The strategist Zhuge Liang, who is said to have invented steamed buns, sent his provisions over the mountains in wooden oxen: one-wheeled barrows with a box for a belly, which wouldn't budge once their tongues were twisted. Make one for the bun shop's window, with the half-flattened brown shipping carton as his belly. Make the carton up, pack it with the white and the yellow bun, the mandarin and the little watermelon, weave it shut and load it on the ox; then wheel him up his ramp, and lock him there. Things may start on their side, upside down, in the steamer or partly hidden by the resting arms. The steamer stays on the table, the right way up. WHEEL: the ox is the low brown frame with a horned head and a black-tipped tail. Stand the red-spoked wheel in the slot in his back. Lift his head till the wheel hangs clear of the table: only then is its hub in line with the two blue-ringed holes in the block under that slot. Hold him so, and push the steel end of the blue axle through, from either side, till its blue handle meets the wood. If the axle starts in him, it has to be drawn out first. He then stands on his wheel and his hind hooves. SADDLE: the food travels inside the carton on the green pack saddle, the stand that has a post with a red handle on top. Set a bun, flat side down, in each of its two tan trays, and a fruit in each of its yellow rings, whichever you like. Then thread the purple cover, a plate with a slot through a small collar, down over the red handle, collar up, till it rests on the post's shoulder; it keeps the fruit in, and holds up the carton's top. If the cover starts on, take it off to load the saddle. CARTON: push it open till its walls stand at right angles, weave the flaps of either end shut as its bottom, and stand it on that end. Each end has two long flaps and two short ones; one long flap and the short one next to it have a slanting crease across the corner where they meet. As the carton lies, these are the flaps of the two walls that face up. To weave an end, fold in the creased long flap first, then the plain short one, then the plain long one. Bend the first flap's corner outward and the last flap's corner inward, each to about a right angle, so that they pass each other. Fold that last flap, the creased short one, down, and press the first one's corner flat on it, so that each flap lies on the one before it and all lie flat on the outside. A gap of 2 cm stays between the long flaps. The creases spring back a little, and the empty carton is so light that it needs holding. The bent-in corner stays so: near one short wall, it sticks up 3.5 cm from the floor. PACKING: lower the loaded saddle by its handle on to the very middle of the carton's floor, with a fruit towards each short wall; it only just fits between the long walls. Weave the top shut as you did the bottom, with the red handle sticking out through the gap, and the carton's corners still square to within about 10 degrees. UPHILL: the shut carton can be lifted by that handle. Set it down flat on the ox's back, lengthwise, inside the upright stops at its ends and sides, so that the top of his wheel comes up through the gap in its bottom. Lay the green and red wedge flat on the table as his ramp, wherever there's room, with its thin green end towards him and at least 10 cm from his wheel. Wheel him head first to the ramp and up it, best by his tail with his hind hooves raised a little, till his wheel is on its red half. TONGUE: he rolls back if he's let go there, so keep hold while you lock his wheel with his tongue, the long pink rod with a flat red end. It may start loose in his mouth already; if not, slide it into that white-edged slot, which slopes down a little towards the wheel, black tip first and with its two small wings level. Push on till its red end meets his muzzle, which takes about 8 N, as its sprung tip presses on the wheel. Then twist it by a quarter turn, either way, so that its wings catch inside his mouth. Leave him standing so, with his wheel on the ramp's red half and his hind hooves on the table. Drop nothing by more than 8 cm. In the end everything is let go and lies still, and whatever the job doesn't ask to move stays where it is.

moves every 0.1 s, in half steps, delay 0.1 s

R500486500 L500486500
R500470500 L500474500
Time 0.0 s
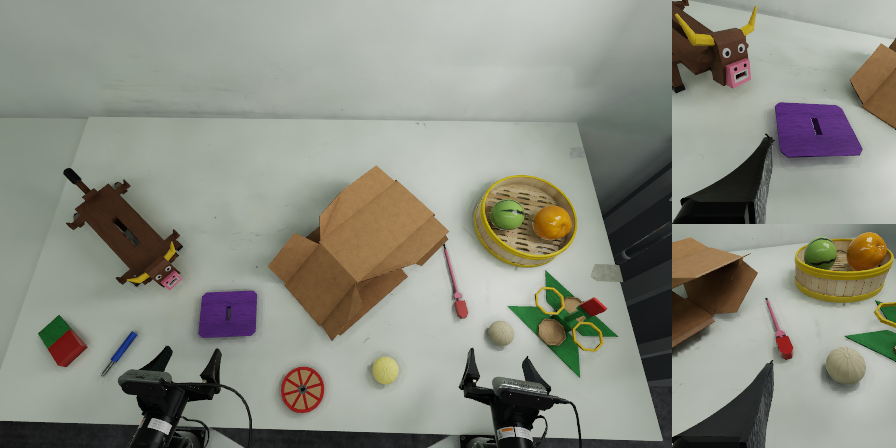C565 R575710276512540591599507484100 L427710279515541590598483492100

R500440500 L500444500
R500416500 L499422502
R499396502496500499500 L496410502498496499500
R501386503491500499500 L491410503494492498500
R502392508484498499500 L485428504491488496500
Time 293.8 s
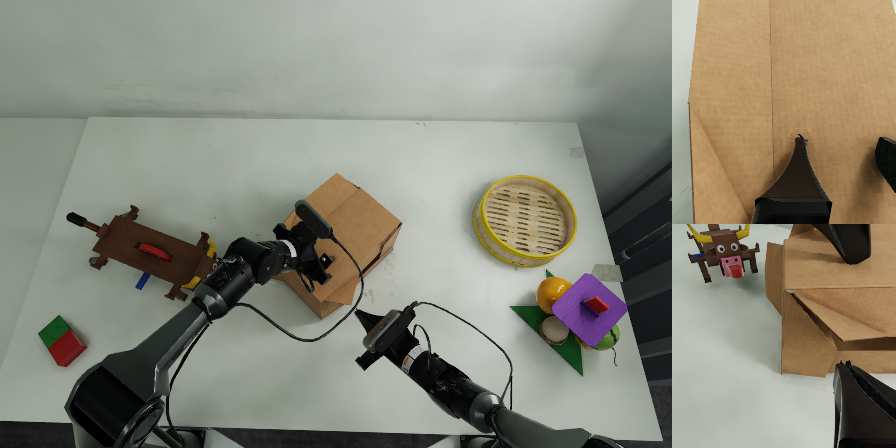C565 R509706295436541565571501570000 L490699326543581539566501425054

R510488490 L494526488491500506500
L494526488491500506500
L494526488491500506500
L494526488491500506500
L494526488491500506500
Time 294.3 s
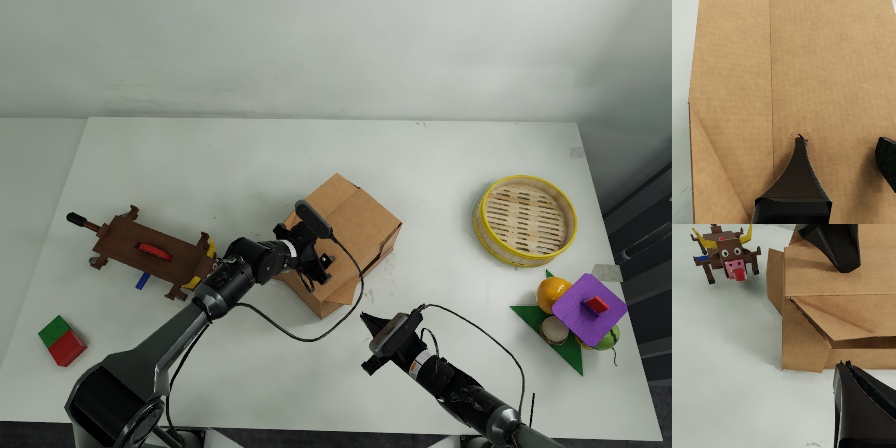C565 R510705293436542564571501570000 L490699326543581539566501425054

L494526488491500506500
L494526488491500506500
L494526488491500506500
L494526488491500506500
L494526488491500506500
L494526488491500506500
L494526488491500506500
R503484499502500501500 L494526488491500506500
R504470501503502502500 L494526488491500506500
R499460512507504505500 L494526488491500506500
R490456525510506510500 L494526488491500506500
R480470540511506512500 L494526488491500506500
R473484547511506512500 L494526488491500506500
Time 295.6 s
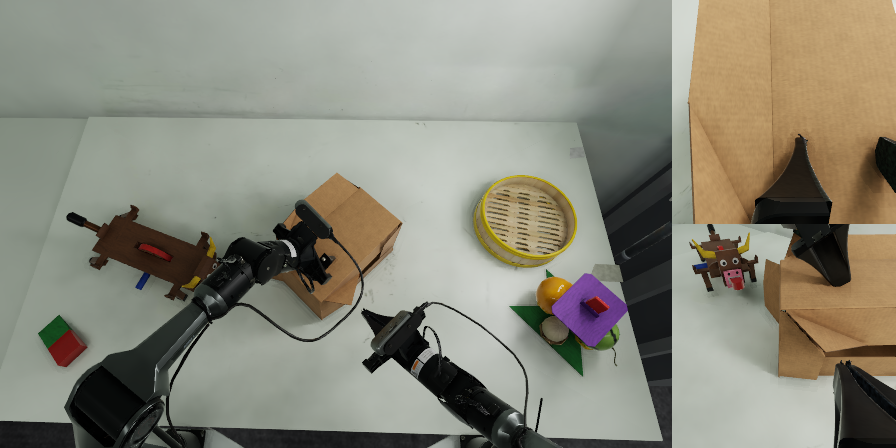C565 R510700296437539567573500568000 L490699326543581539566501425054

R466500549511506512500 L494526488491500506500
R465506551512506511500 L494526488491500506500
R467516533509502508500 L494526488491500506500
R470522516508498506500 L494526488491500506500
R470534498505494503500 L494526488491500506500
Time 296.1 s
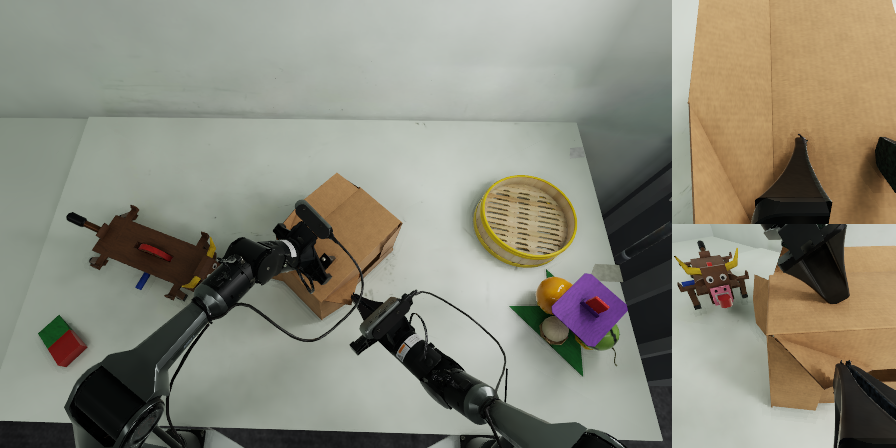C565 R504704303437533570575501567000 L490699326543581539566501425054

R470542491505492503500 L494526488491500506500
R463548497503492502500 L494526488491500506500
R458546505502492501500 L494526488491500506500
R467530506 L494526488491500506500
R468510514 L494526488491500506500
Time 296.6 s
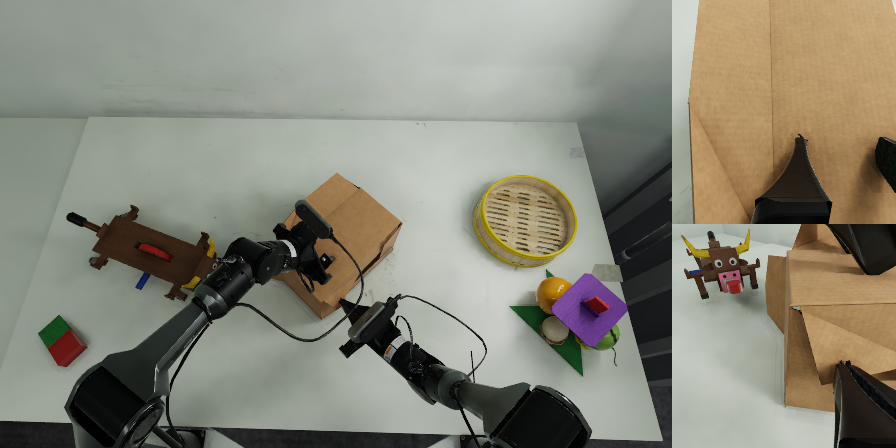C565 R498714303433533567571502570000 L490699326543581539566501425054

R467500519 L494526488491500506500
R471498517 L494526488491500506500
R479496510 L494526488491500506500
R491494499 L494524488491500506500
R500494493 L494526488491500506500
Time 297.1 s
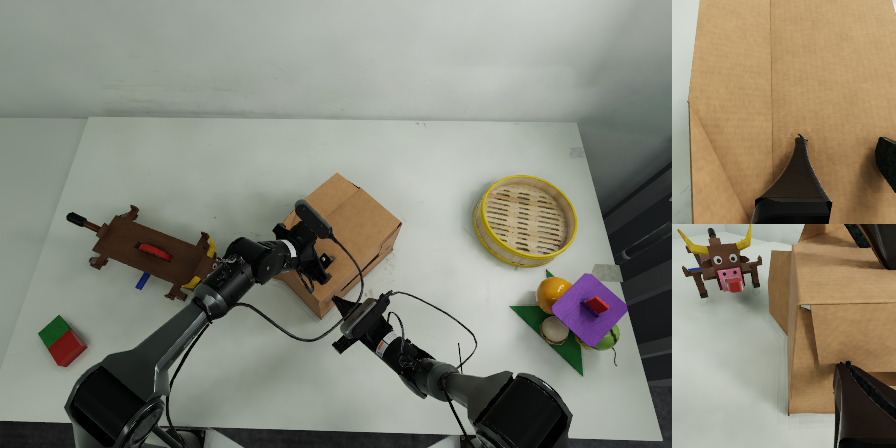C565 R496714305433533567571502570000 L490699327543581539566501425054

R505496486 L494526488491500506500
R510496482 L494526488491500506500
R511494481 L494526488491500506500
R510492485 L494526488491500506500
R510490485 L494526488491500506500
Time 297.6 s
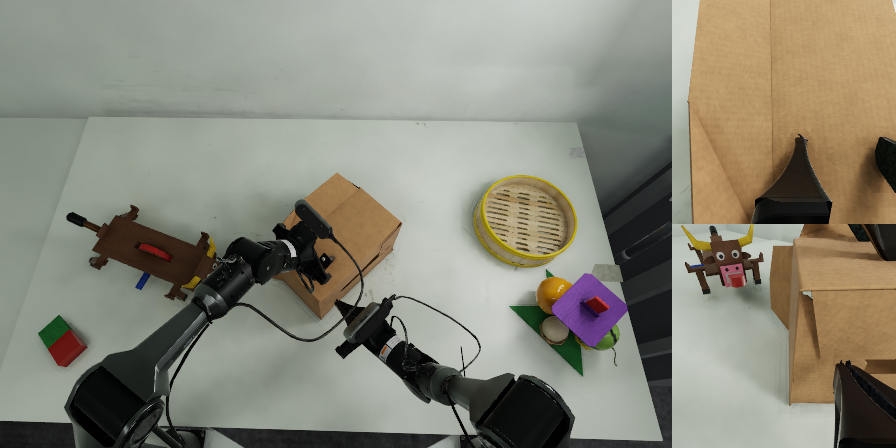C565 R498715302433533566571502571000 L490699327543581539566501425054

R510490485 L494526488491500506500
R510492485 L494526488491500506500
R507492490 L494526488491500506500
R502492494 L494526488491500506500
R501492496 L494526488491500506500
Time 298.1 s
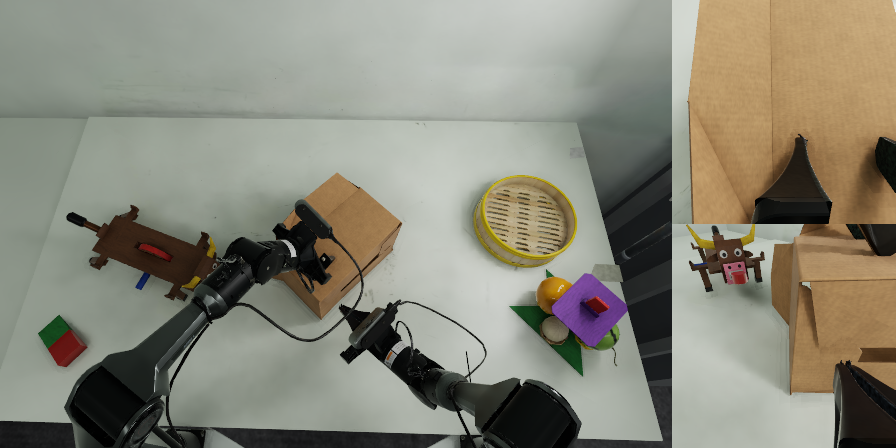C565 R499715300433533566571502571000 L490699327543581539566501425054

R499492497 L494526488491500506500
R499492497 L494526488491500506500
R499492497 L494526488491500506500
R499492497 L494526488491500506500
R499492497 L494526488491500506500
R499492497 L494526488491500506500
R498494499 L494526488491500506500
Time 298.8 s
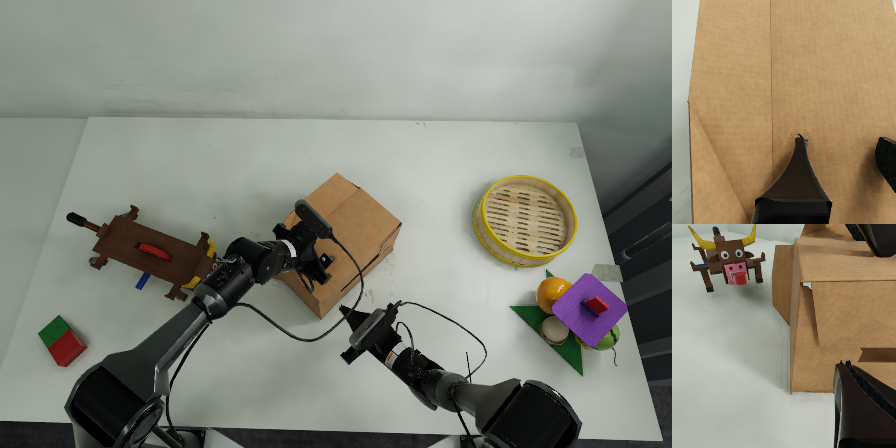C565 R499714300432532566570502571000 L490699327543581539566501425054

R500496500 L494526488491500506500
L494526488491500506500
L494526488491500506500
L494526488491500506500
L494526488491500506500
L494526488491500506500
L494526488491500506500
L494526488491500506500
R503496502502502497540 L495518489491500506500
R507492505503504492540 L496508492491500506500
R516486509501508484540 L495498494491500506500
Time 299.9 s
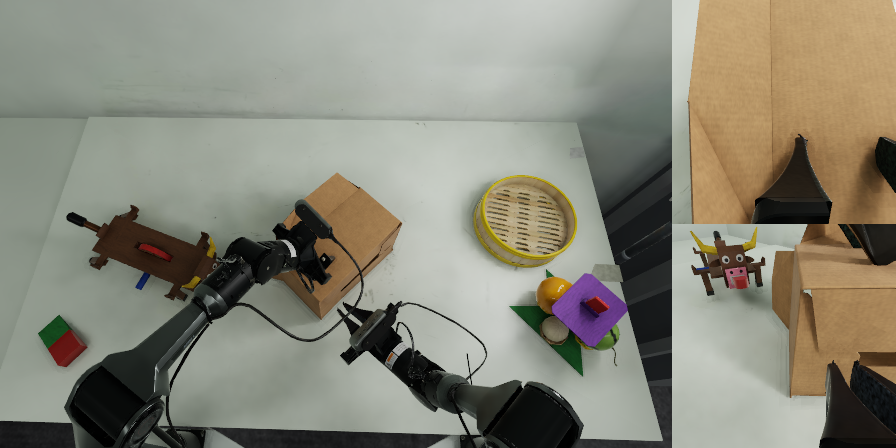C565 R500713300433530568571500570031 L490699327543582539566501425054

R523484513502510477528 L496488495492500504500
R529478518499512470515 L498480499493500503500
R531470522497514469505 L501474503
R533466523489512470500 L501474506
R533466523484508474500 L503476507
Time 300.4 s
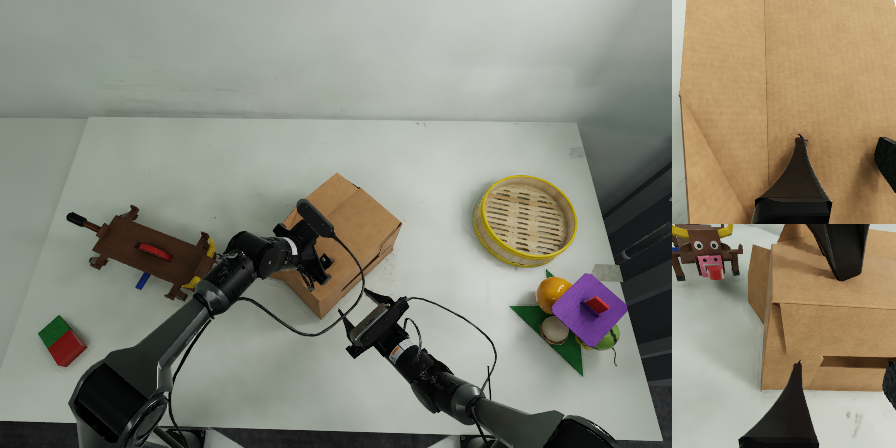C565 R506707303446541573576486564059 L490699325540586533565498424054

R534466521479504481500 L505476511507498497500
R537464521476500486500 L505476511507498497500
R532470517477498491500 L504476512507498497500
R524476514480498494500 L504476512507500497500
R524476514482498495500 L504476512507500497500
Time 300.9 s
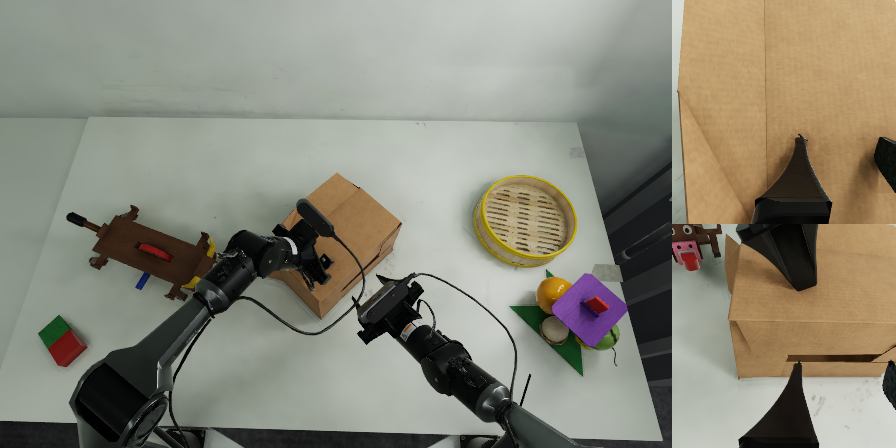C565 R513700307452556568575487565059 L490699325540586532566498425054

R527474517481496496500 L504476512507500497500
R519478511486494500500 L504476512508500498500
R513478509486492503500 L504476512508500498500
R510476507488494504500 L505476511507500497500
R512476508489494502500 L504476512507500497500
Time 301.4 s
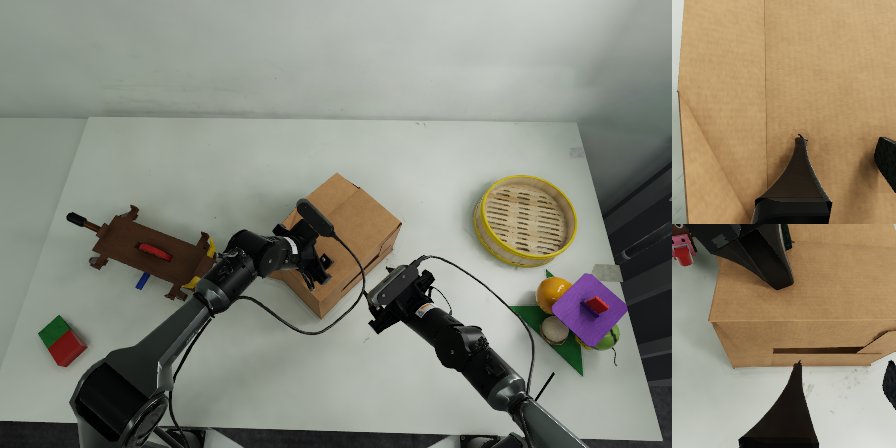C565 R518697309452563561574492567059 L490699325540586532566498425054

R510478507489494502500 L504476512508500496500
R510482507490494500500 L504476512508500496500
R508482506491494503500 L504476512509500497500
R508484506491494503500 L505476511508500498500
R505486506491494503500 L505476511508500498500
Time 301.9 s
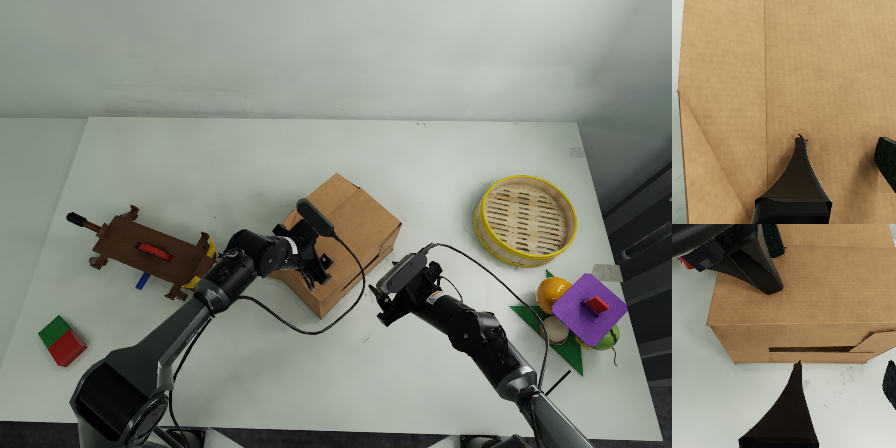C565 R520693310450566556573497569059 L490699325540586532566498425054

R502490504493496503500 L505476511508500496500
R499498504494496501500 L504476512508500496500
R498502503 L504476512508500496500
L504476512508500498500
L505476511508502498500
